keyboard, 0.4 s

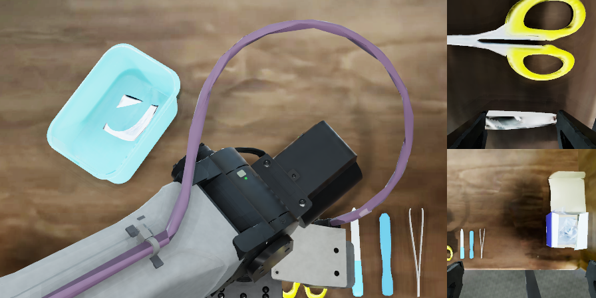R 261 391 121, 3 89 46, 100 -2 -3, 90. L -30 677 100, -1 100 2, -3 2 -100, 51. Camera 700, -8 95 31, 100 8 0

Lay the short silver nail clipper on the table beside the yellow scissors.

L> x6
